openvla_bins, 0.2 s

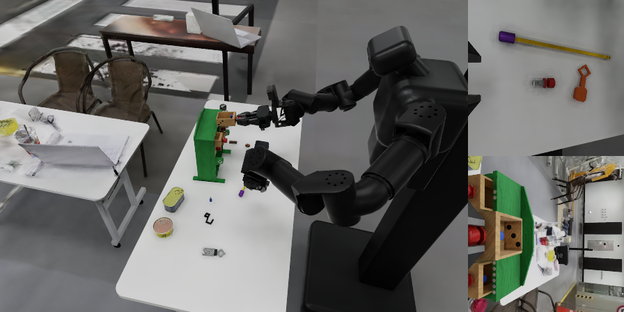R 26 -150 1258, -96 8 26, 13 -69 72, 20. L 90 122 1193, 11 38 92, 96 18 -19, 33. Camera 1042, 0 -73 -69

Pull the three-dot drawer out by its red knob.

112 124 127 129 128 128 17 128 128 128 128 128 128 81
